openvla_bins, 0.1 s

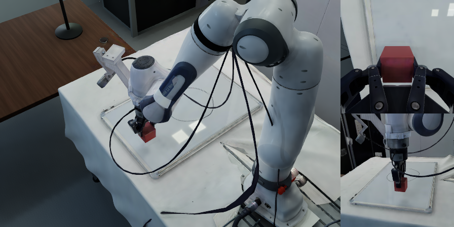R -90 64 1328, -3 64 77, 79 -45 41, 51. Camera 1136, 0 -66 -75

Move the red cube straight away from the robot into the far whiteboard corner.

121 122 134 128 127 127 32
